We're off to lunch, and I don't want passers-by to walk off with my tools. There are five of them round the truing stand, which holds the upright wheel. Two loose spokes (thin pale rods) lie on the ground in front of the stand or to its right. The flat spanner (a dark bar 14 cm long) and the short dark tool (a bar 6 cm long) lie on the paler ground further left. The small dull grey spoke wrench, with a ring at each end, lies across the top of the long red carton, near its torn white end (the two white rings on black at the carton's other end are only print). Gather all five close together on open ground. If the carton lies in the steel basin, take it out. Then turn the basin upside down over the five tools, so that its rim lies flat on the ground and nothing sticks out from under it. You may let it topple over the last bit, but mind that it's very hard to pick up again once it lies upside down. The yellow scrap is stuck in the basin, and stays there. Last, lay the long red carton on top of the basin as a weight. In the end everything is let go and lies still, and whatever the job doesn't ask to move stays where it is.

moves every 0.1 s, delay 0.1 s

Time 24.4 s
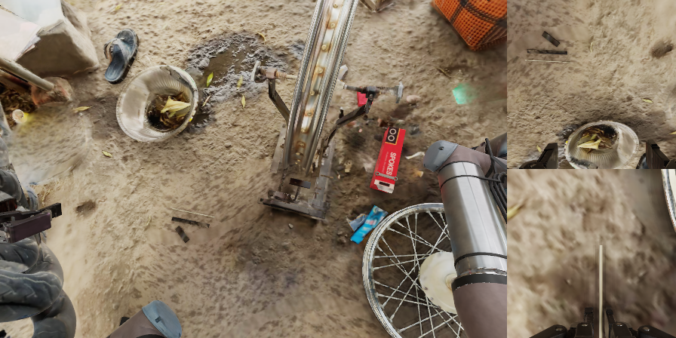C572 R648714306500600500428500431010 L391612270504588547401498513087

R498494500500500500495
R498488501500500500495
R499482501500500500495
R499477501
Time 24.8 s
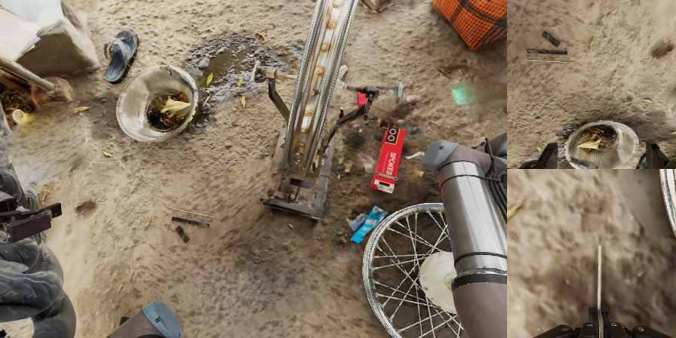C572 R647713306500600499428499431005 L391612270504588547401498513087

R500474502
R500473501
R500478501
R500484501
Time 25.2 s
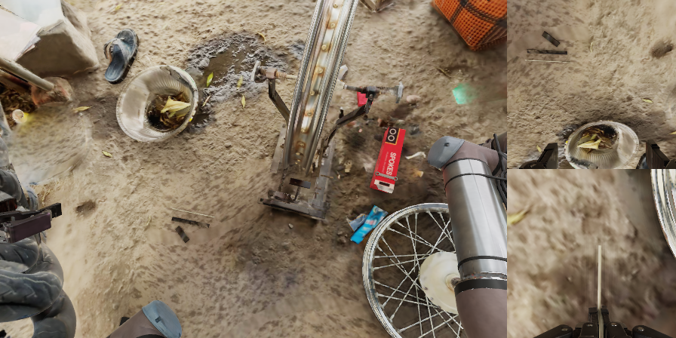C572 R647708306500600499428499431005 L391612270504588547401498513087

R500489501
R500493501
R500496501
R500498501
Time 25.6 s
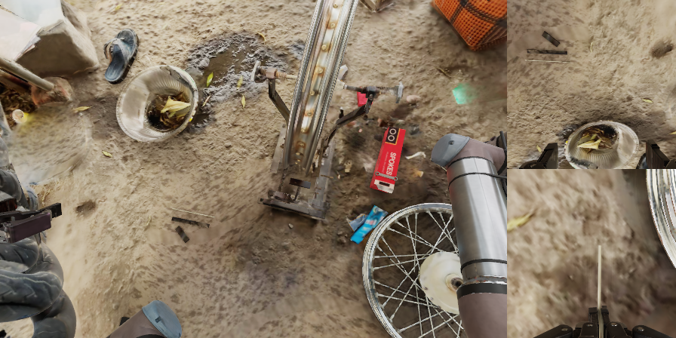C572 R647705306500600499428499431005 L391612270504588547401498513087

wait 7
R499502500
R499502499
R499502499
hold
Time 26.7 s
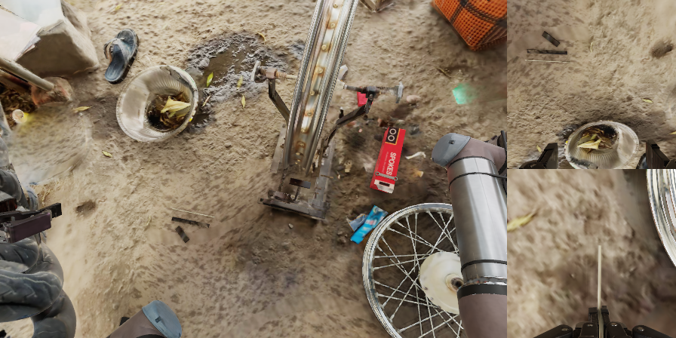C572 R647705307500600500428500431005 L391612270504588547401498513087

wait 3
R494498500
R478491501500499500495
R452481501500498500495
R421468499501496500495
R390459492501495500495
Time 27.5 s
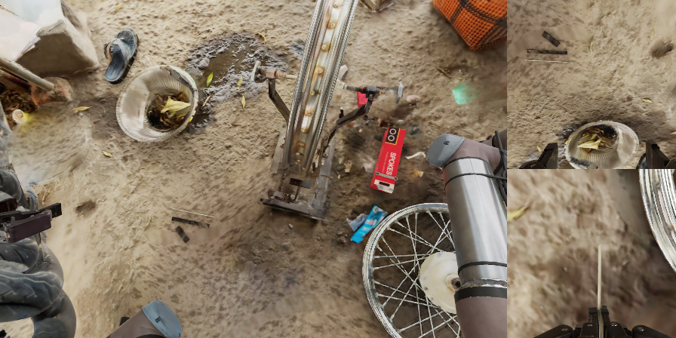C572 R642704306500600499429499430005 L391612270504588547401498513087

R406465491501495500495
R387462481501494500495
R371460466500493500495
R394468469500494500495
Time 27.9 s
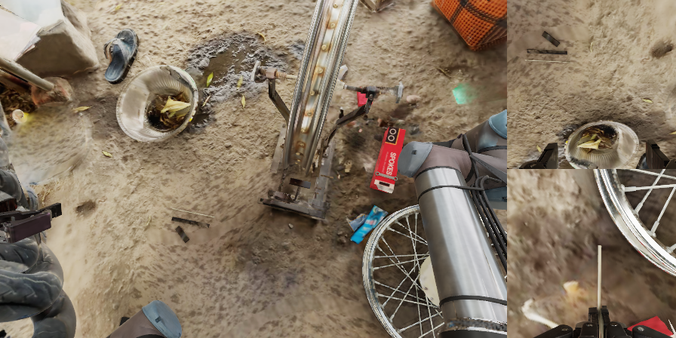C572 R618695304500600500432500427005 L391612270504588547401498513087

R379467453500493500495
R371471434500493500495
R396478443501494500495
R389482424501493500495
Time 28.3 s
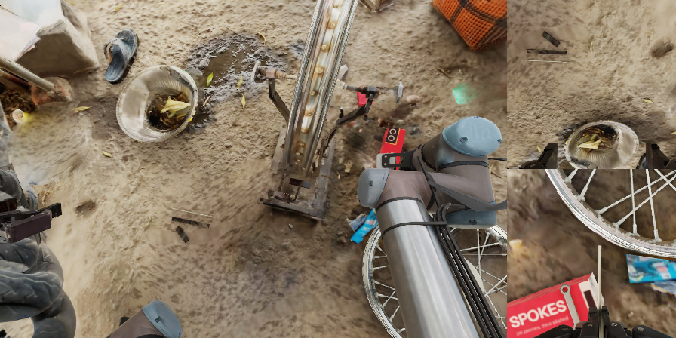C572 R588687294500600499436500423005 L391612270504588547401498513087

R391489408501492500495
R415493423500493500495
R417501409500493500495
R425509399500492500495
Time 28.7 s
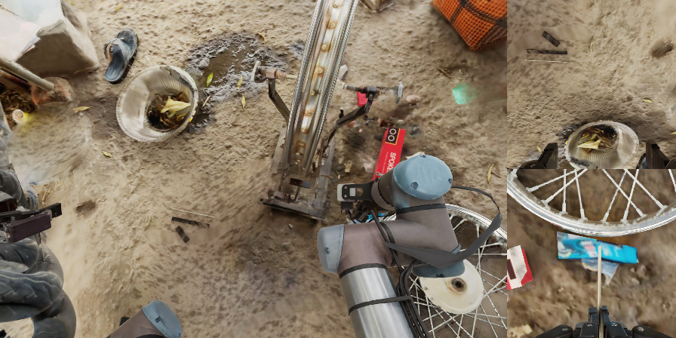C572 R563684275500600500441500420005 L391612270504588547401498513087

R431518389500492500495
R450517411501493500495
R460523412501493500495
R470527418501494500495
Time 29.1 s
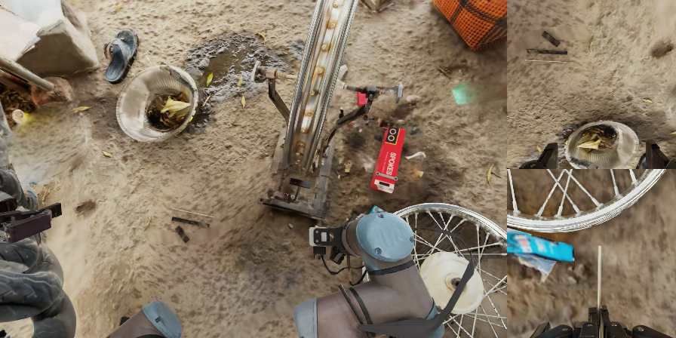C572 R546686251500600500446500416005 L391612270504588547401498513087

R477529423500494500495
R483529432500495500495
R490524449500496500495
R494516467
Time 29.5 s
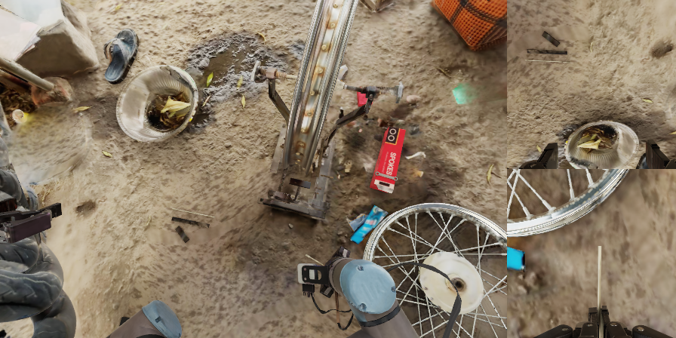C572 R540693233500600500450500413005 L391612270504588547401498513087

R497510481
R498505491
R499502496
hold
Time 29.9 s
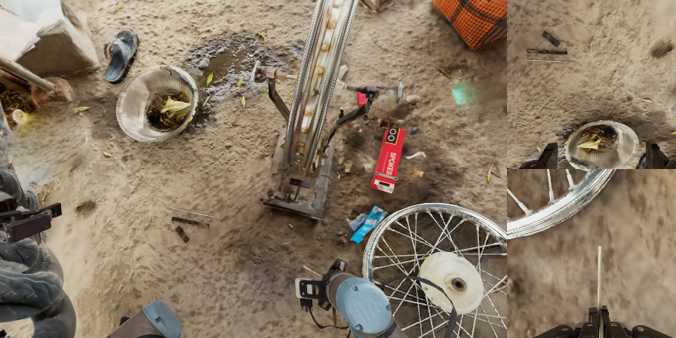C572 R539696226501600500451500413005 L391612270504588547401498513087

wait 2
R496497504
R487492514500498500495
R471485530500497500495
R451479549500495500495
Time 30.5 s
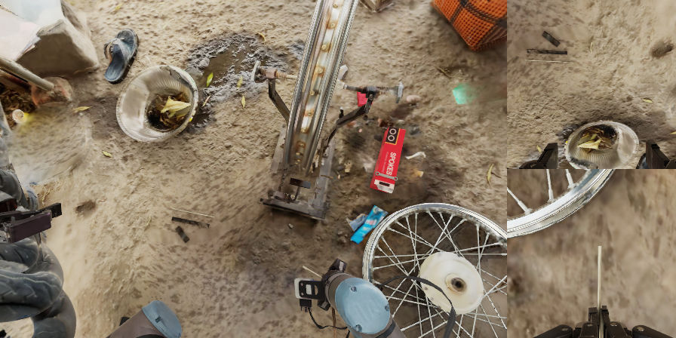C572 R538696227500600500452500412005 L391612270504588547401498513087

R428475568500493500495
R405476583500491500495
R420482569500492501495
R403487575500491501495
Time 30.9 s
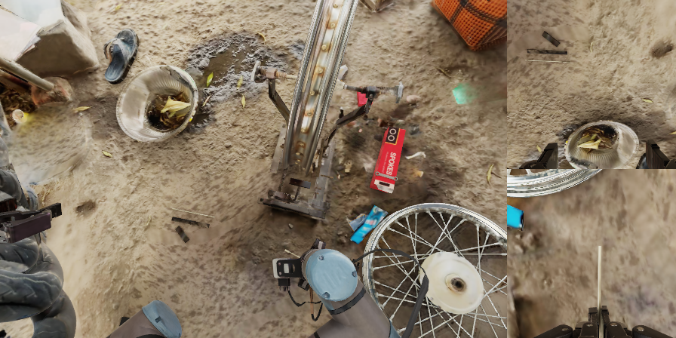C572 R523690241501600500457500410005 L391612270504588547401498513087

R387496579500490500495
R407499563500492500495
R389508567500491500495
R375519567500491500495
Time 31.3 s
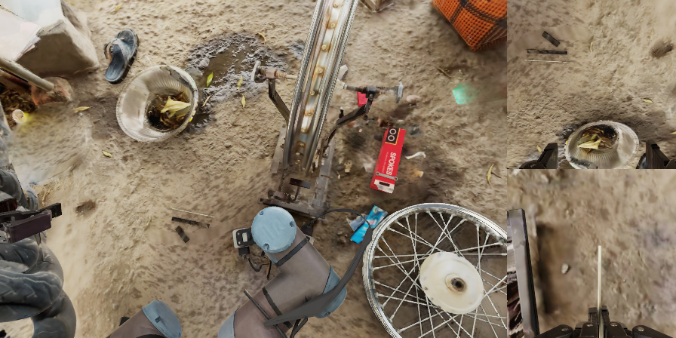C572 R499688259500600500464500407005 L391612270504588547401498513087

R398518552500493500495
R385528552500492500495
R380537546500491500495
R404531535500493500495
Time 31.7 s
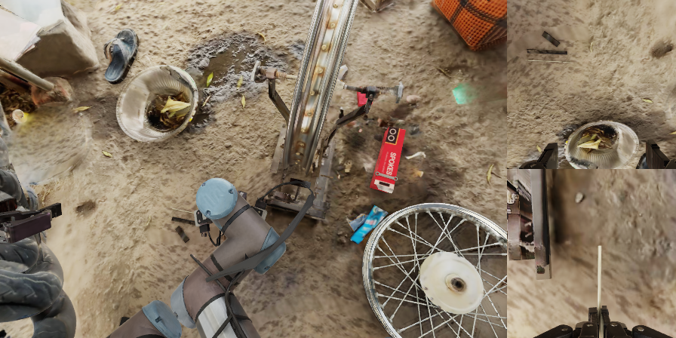C572 R473692273500600500470500405005 L391612270504588547401498513087

R400538531500493500495
R406540525500493500495
R413540520500494500495
R430534515500495500495
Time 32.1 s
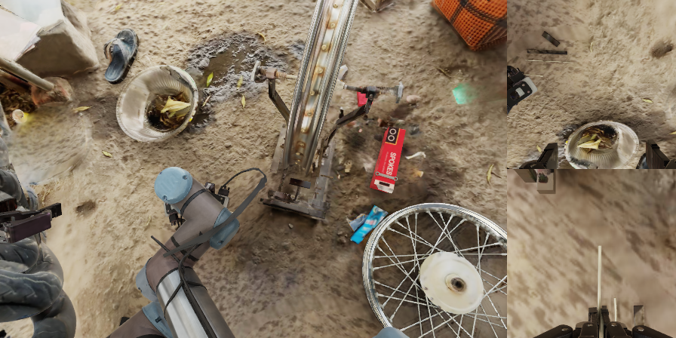C572 R449701281500600500476500403005 L391612270504588547401498513087

R452524509500496500495
R471515505
R485508503
R492504502
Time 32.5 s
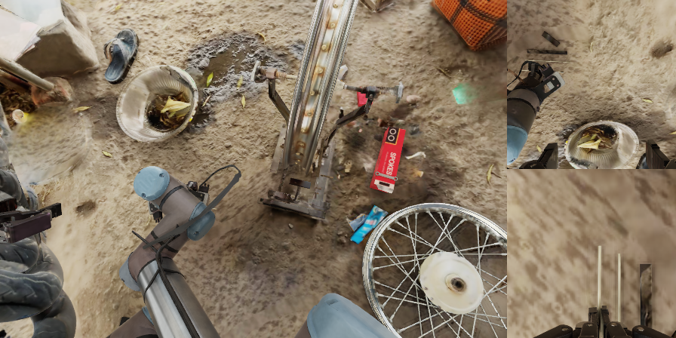C572 R435708283501600500479500402005 L391612270504588547401498513087

R496502501
R498501501
hold
hold
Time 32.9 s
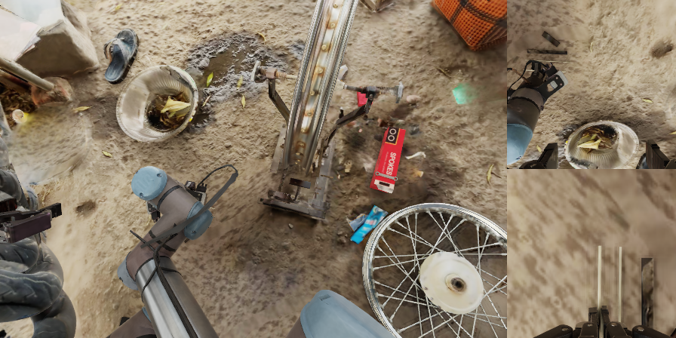C572 R434708284501600500480500402005 L391612270504588547401498513087

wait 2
R501505500
R501510500
R501514500
R501515499
R501515499
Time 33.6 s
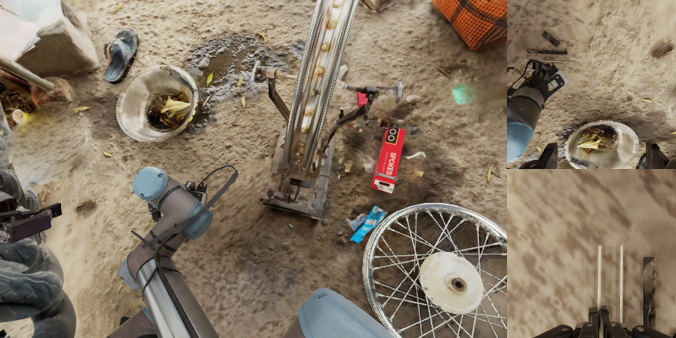C572 R434710284500600500480500402005 L391612270504588547401498513087

R501513499
R501510499500501500514
R501507499500501500510
R501504500500501500510
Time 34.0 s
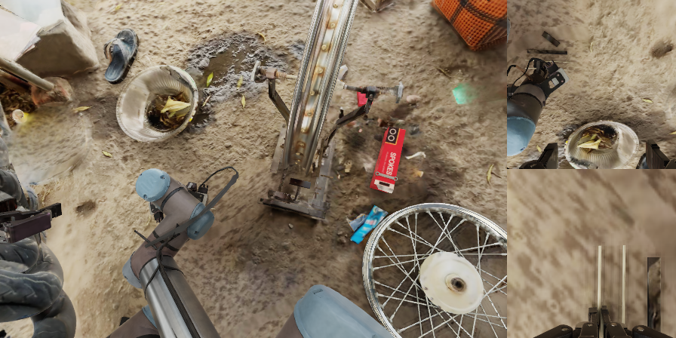C572 R434713284500600500480500402005 L391612270504588547401498513087

R501503500500500500510
R501496500500500500515
R501489499500500500514
R501483499500500500515
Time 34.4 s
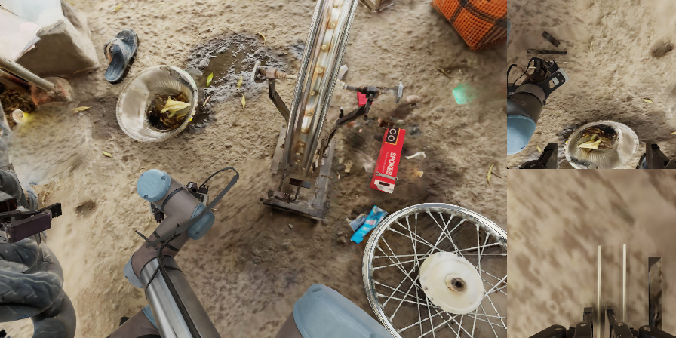C572 R434713284500600500480500402015 L391612270504588547401498513087

R501478500500500500515
R500477500500500500513
R500478500500500500510
R500483500500500500510
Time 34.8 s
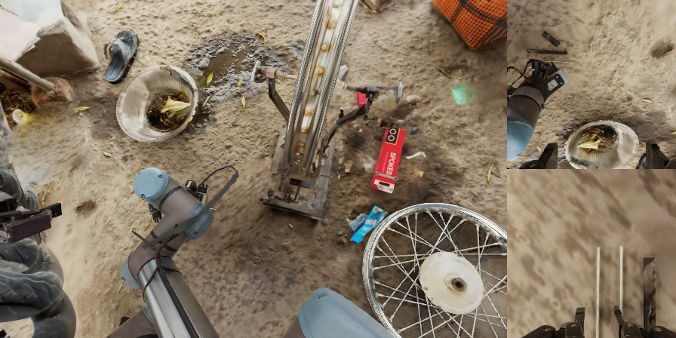C572 R434709284500600500480500402030 L391612270504588547401498513087

R501488500500500500510
R501492500
R501495500
R500497500
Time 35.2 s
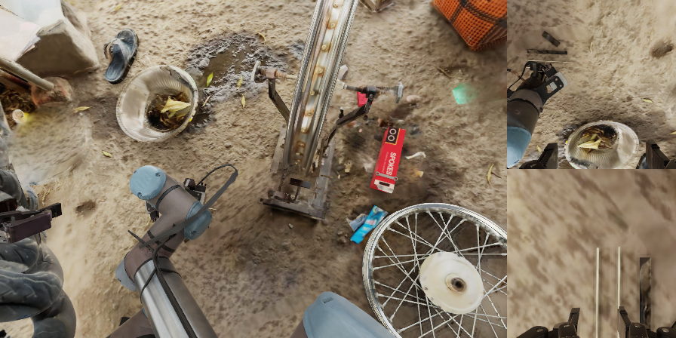C572 R434707284500600500480500402040 L391612270504588547401498513087

R500498500
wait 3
R504496500
R516487498
R534474495
R557460489500502500500
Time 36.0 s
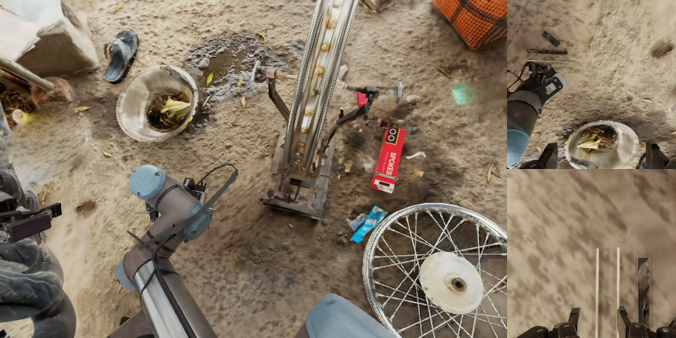C572 R435705283500600500480500402040 L391612270504588547401498513087

R579446482
R600436473499503500500
R583449476
R596447467
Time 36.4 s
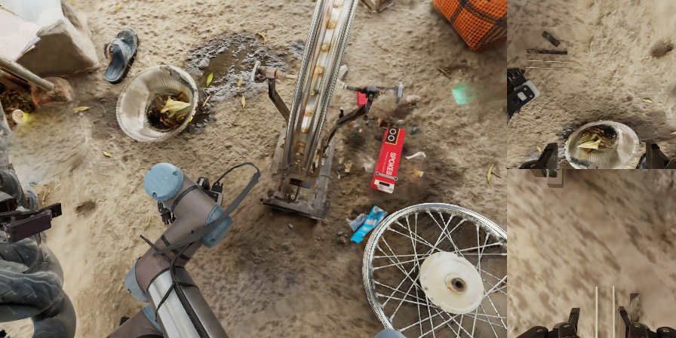C572 R451693280500600500478500402040 L391612270504588547401498513087

R608448457499502499500
R588460463
R602460452499502499500
R611464441499503500500
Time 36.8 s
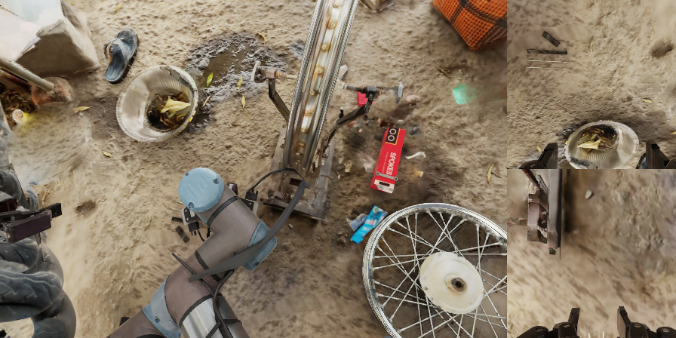C572 R474680272500600499477499403040 L391612270504588547401498513087

R590473450
R599477439
R601484430498503500500
R606490421498503500500
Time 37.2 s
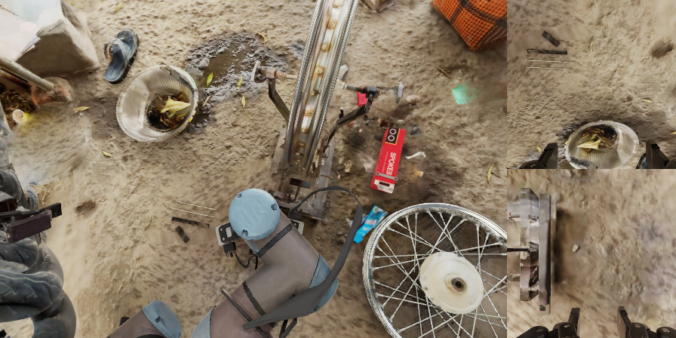C572 R498672259500600499475499403040 L391612270504588547401498513087

R584495435
R579502434
R572507436
R566511437499502499500
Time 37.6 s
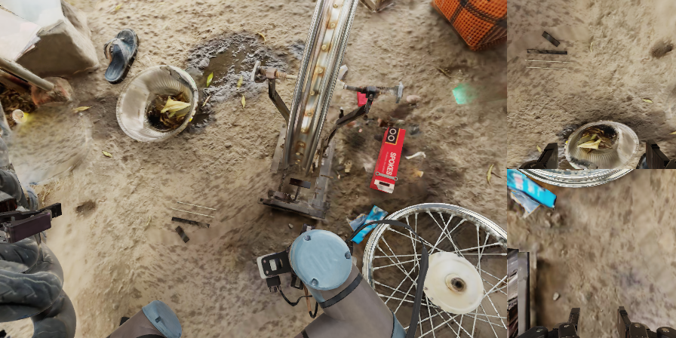C572 R520670243500600497473497404040 L391612270504588547401498513087

R557513443
R543512456
R528509471
R517506483
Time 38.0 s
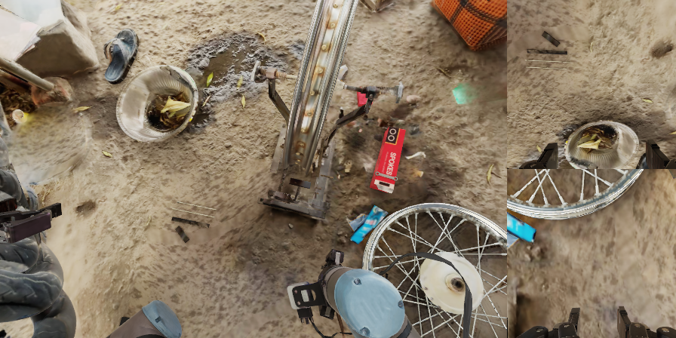C572 R534672229500600497472497404040 L391612270504588547401498513087

R509504491
R505503495
R503502498
R502502499
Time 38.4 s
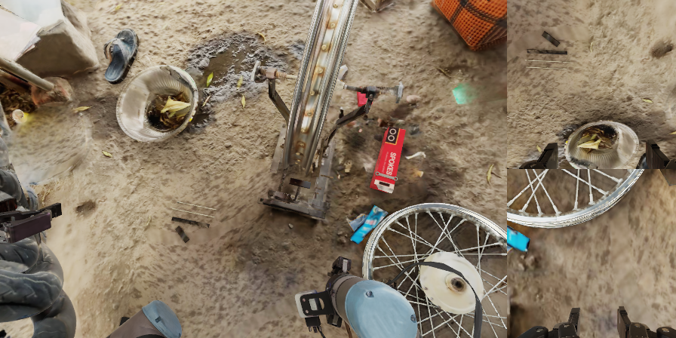C572 R537673226500600497471497404040 L391612270504588547401498513087

R501502499
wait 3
R501500504
R502495515
R505489533499501500500
R510484555
R518482578499502501500
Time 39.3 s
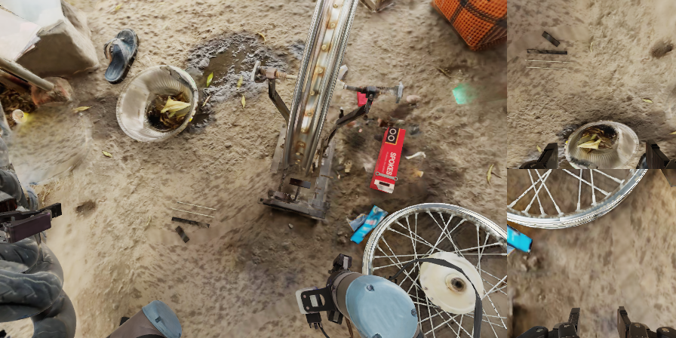C572 R537672229501600496471497404040 L391612270504588547401498513087

R530485600
R546492618500502501500
R541497596
R556507603500502501500
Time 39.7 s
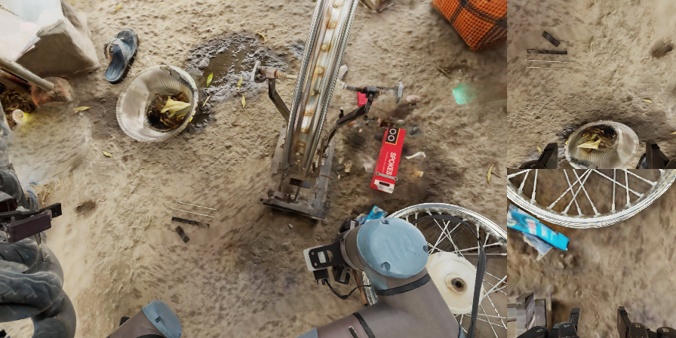C572 R543668250500600495470496405040 L391612270504588547401498513087

R573518607
R562517585
R579528590499502501500
R592538588
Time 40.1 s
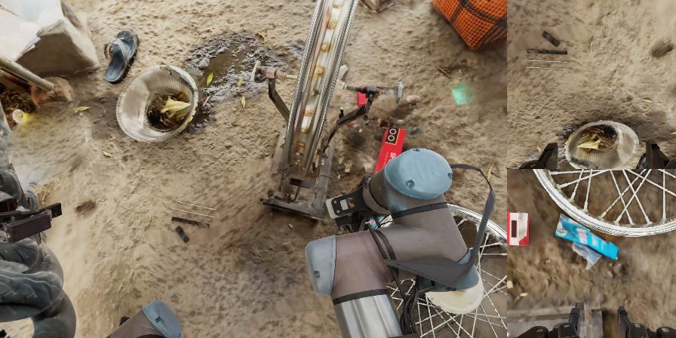C572 R557671274499600495468495405040 L391612270504588547401498513087

R576533568
R586540565500502501500
R588544557
R585544549
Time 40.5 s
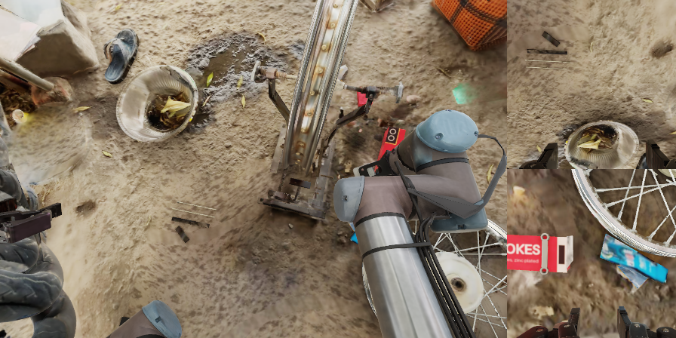C572 R576679292499600495467494406040 L391612270504588547401498513087

R572538538500502500500
R550527525
R531517514
R517509508
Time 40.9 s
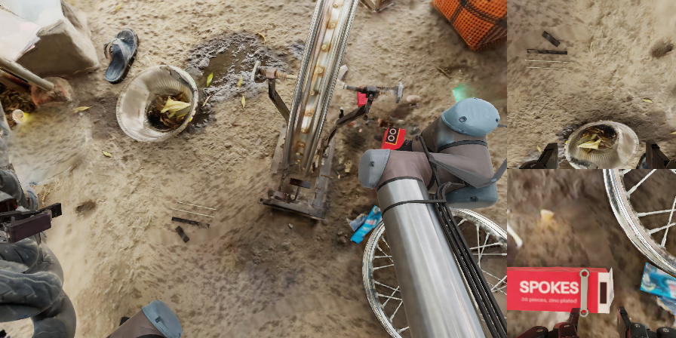C572 R593688302498600495466494406040 L391612270504588547401498513087

R509505504
R505502502
R503501501
R502501501
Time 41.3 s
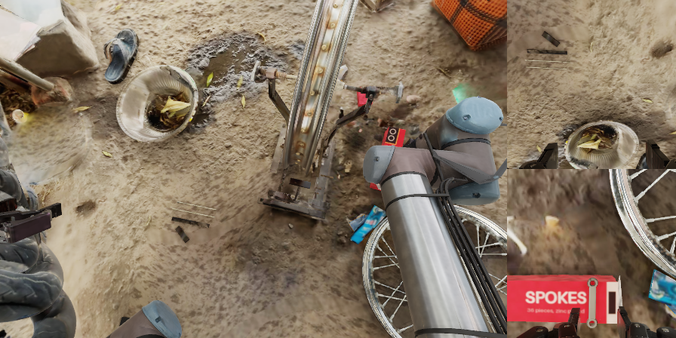C572 R596689303498600495465494406040 L391612270504588547401498513087

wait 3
R501506501500500500492
R501510502500500500492
R500514502500500500492
R500516501
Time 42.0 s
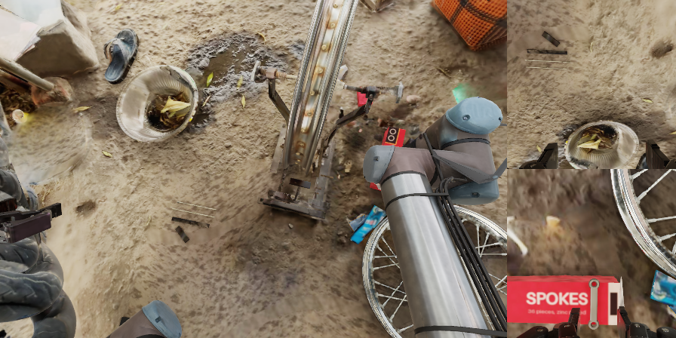C572 R596690304498600495465494406036 L391612270504588547401498513087

R499516501
R499515500
R499514500500501500494
R499513500500501500494
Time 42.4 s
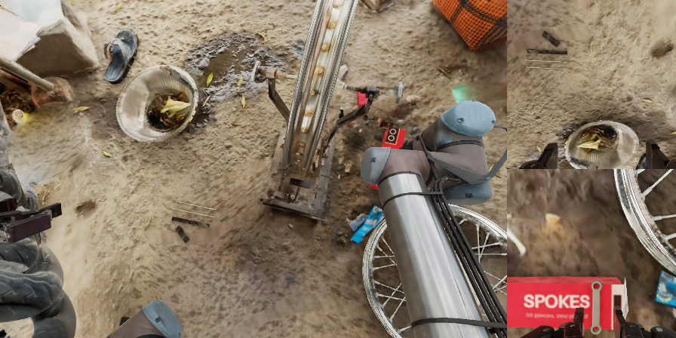C572 R596694304498600495465495406032 L391612270504588547401498513087

R499512500500501500494
R499511500
R499510500
R499510500
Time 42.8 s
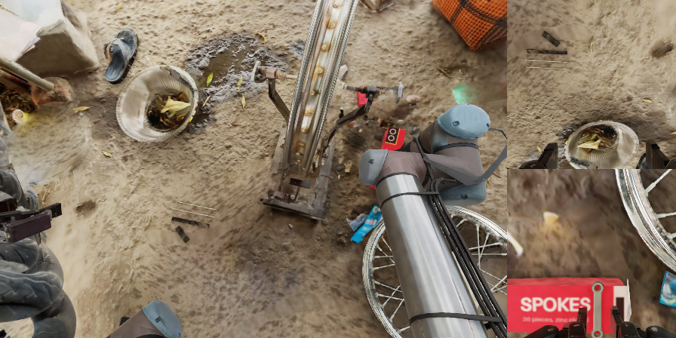C572 R596696304498600495465495407026 L391612270504588547401498513087

R499509500
R499508500
R499507500
R499506500
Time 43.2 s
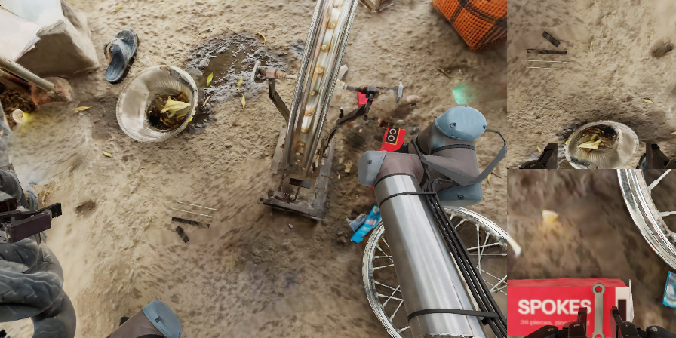C572 R596698304498600495464495407026 L391612270504588547401498513087

R499506500
R499505500
R499505500
R499505500
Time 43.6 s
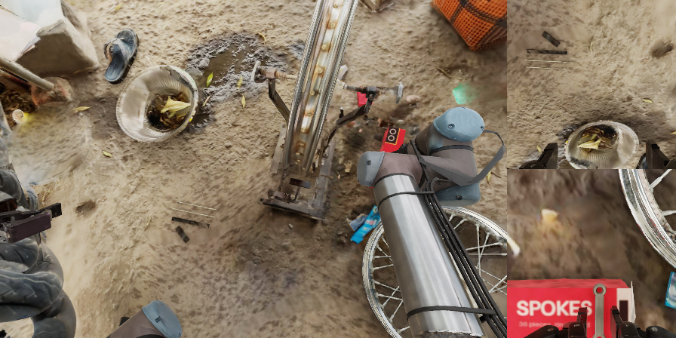C572 R596700304498600495464495407026 L391612270504588547401498513087

R499505500
R499505500
R499505499
R498505499
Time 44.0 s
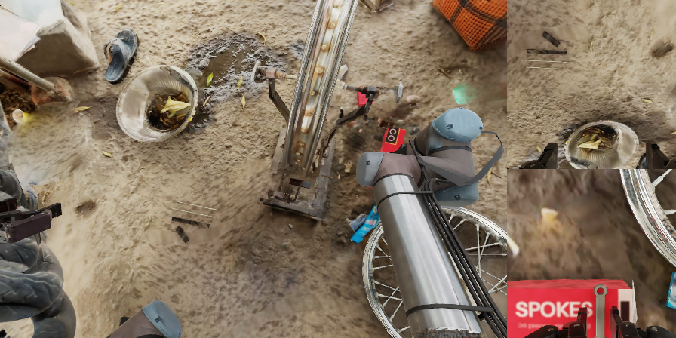C572 R597700305498600495464495407026 L391612270504588547401498513087

R498505499
R498505499
R499504499
R499503499
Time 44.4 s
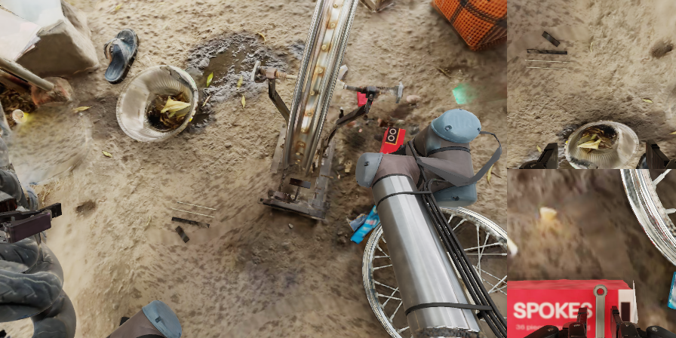C572 R596701304498600495464495407026 L391612270504588547401498513087

R499502500
R499502500
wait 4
R499500500499500500475
R499500500499500500475
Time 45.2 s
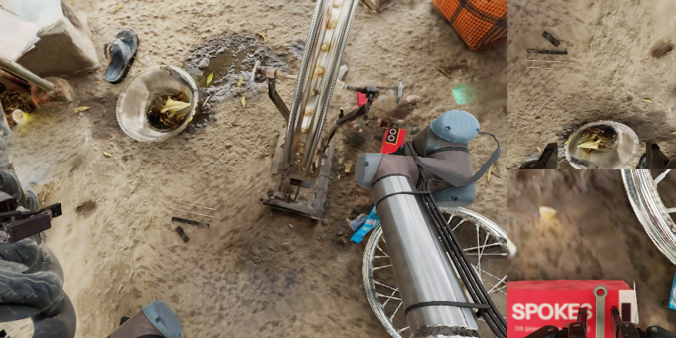C572 R596702304498600495464495407026 L391612270504588547401498513087

R499500500499500500474
hold
R500494500500500500487
R500488500500500500487
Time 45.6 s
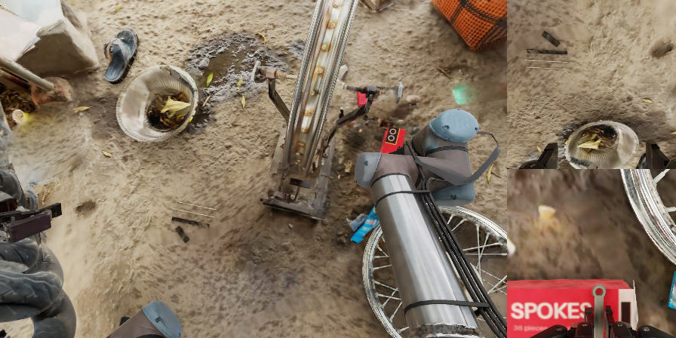C572 R596702304498600494464494407013 L391612270504588547401498513087

R500482500500500500487
R501477500
R501474500
R501474500
